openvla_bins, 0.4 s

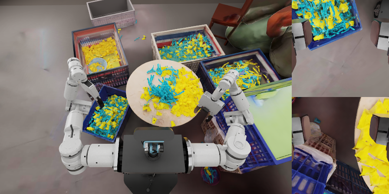R 469 157 1302, 0 51 86, -69 -62 37, 101. L -392 44 1258, 3 53 85, 74 56 -38, 102. Camera 1354, -1 -46 -89

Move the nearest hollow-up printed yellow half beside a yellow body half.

68 124 140 118 152 160 255 128 128 128 128 128 128 255
